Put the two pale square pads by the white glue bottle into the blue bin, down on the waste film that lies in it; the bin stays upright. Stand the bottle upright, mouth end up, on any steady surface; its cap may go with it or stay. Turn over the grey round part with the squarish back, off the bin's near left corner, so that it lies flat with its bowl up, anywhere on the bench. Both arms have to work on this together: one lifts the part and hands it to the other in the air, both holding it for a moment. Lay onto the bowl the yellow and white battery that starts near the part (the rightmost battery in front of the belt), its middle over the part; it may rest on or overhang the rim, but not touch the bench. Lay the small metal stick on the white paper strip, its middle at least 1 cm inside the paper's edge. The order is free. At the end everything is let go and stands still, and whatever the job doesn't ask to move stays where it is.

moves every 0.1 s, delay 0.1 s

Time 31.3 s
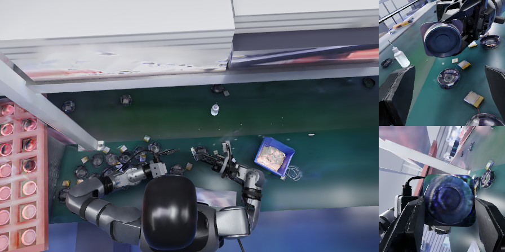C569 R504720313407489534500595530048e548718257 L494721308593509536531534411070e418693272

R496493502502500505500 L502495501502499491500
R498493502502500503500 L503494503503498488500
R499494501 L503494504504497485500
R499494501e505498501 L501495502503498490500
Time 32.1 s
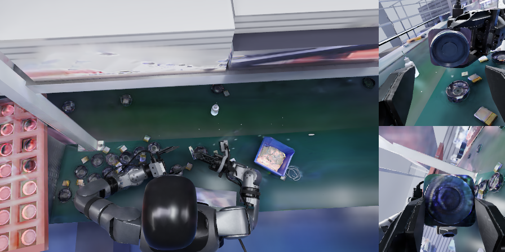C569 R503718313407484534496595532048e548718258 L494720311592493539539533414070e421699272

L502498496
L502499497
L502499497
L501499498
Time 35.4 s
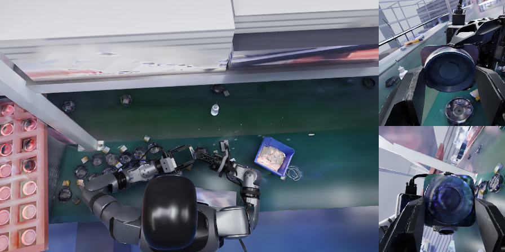C569 R503718314407484534496595532048e548718258 L504717314592493538538532413048e426701277

hold
R500500500500499500518
R500500500500499500518
R500501501500500499512
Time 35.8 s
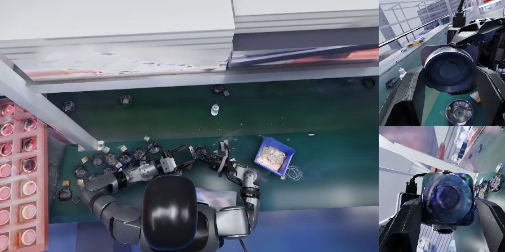C569 R503718313407483533495595532064e548718258 L504717314592491538539532413048e426701278

R501502501 L500502501
L500502500
L500502500
hold
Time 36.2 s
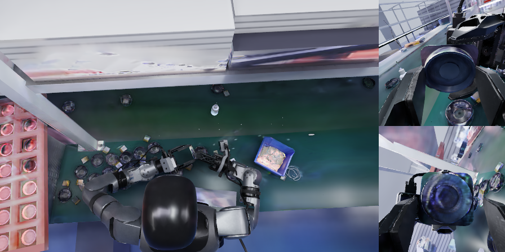C569 R503718313407484533495595532066e549718258 L504717314592491538539532413048e426701278

R515503496502501497500 L494504499499501506500
R528505490503501494500 L489507498497501512500
R533506488504501493500 L488507497496502513500
R525503491508501490494 L492508497495503515500
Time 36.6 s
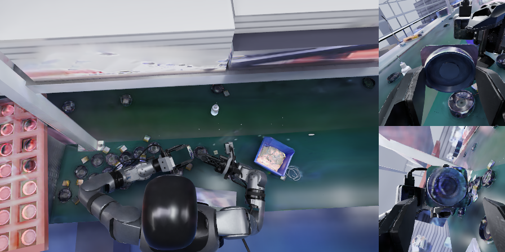C569 R509720311407489534501594533066e553716256 L501718314593500538535535413048e423697277

R520503495512502486494 L495510500494504518500
R515503497514502482488 L496511501494504521500
R513503498514502480488 L496513501493503522500
R512503498513499480488 L495514502493503523500
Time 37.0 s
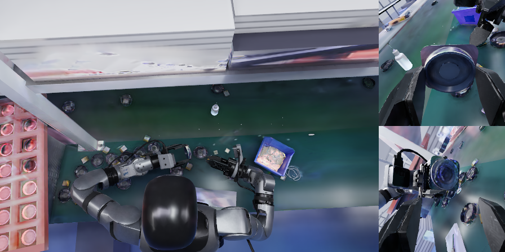C569 R516721309406501535517588544054e558712252 L499721315592522533523537410048e421690279

R513504499512497479490 L495514502493502523500
R514505499511495479494 L494514503493502523500
R515506498509493479500 L493514503493502523500
R515507498508492479500 L493514503493502523500e509491512
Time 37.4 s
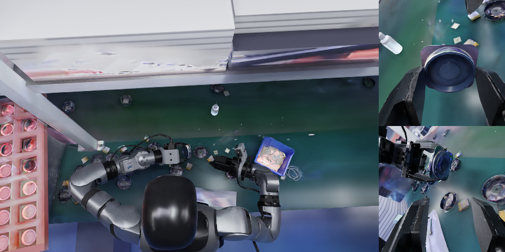C569 R520723308407520531535574557042e563708251 L498724316583548528510536407048e422683282

R516507497507491480500 L493514503493503523500e512492514
R516506498507490480500 L492511505494502523500
R517506499506489480500 L492508508496502523500
R517507499506489480500 L490511508495501523500
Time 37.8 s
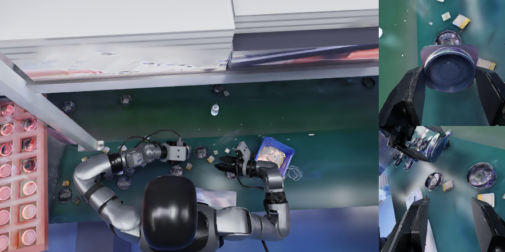C569 R526725307411540522544559568042e568702253 L497728317568571519496530405048e427679288

R517507499506489480500 L490512508495501523500
R518507499505489479500 L489512509495500523500
R518506499505489479500 L489511509495500523500
R519507499505489479500 L488511510495500524500
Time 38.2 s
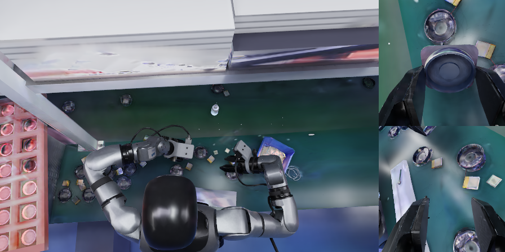C569 R531728306421560513545544578042e572696256 L495732318547588511484521404048e436675295

R519506500505489480500 L488510511496500524500
R519506501505488480500 L488510512497500523500
R520506500505488480500 L488511514498500523500
R520506500504488479500 L488517514498501522500
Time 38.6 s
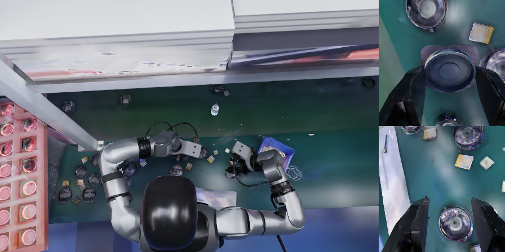C569 R536730304435576505541529586042e574689259 L494736318522598502476508403048e448672299

R520505501504488479500 L488523514499501522500
R521505501504488479500 L489515514501499515500e521511502
R521506501504488479500 L492505513502498507500e507507501
R521506501504488479500 L494498511503498502500
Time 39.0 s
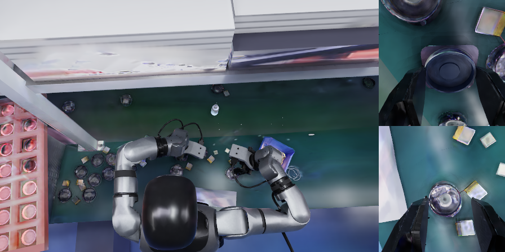C569 R542732303455589499532517593042e575684261 L492743319501600497472498404048e459674301

R521505502505488479500 L498497509503499501500
R521505502504489480500 L498497508503499501500
R519503503504491483500 L498497507503499500500
R517503503504493485500 L499498505
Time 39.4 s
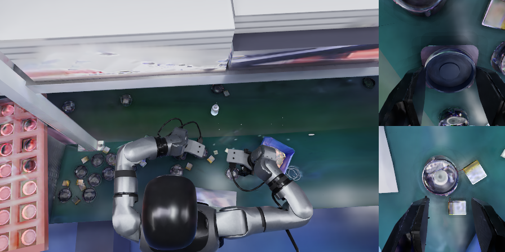C569 R547734302476597496519508598042e575680263 L491743320499600498473498404048e458675301

R513501503503496490500 L499498504
R512500505503496491500 L499499503
R513500505503496490500 L500499502
R514500505504495488500
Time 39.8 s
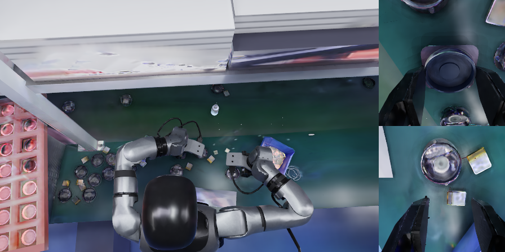C569 R551736302489599496511505599042e575678265 L491742321500600500473499404048e458675301

R514500504504495488500
R511499505503497491500
R508498506503499495500
R506498506502501497500
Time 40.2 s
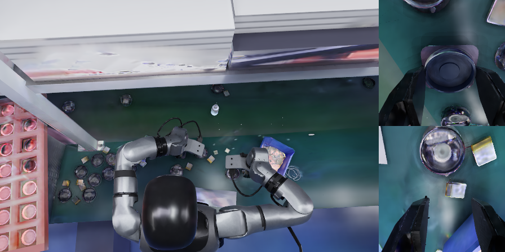C569 R553737302498600497506503600042e575677265 L491742321500600500473500404048e458675301

R505498505502501498500
R505498506503501498500
R505497506503501498500
R505497506503501499500
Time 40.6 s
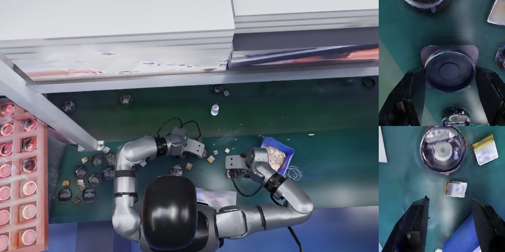C569 R553737301499600497506503600042e575677265 L491742321500600500473500404048e458675301

R503498504
R502499502
hold
hold
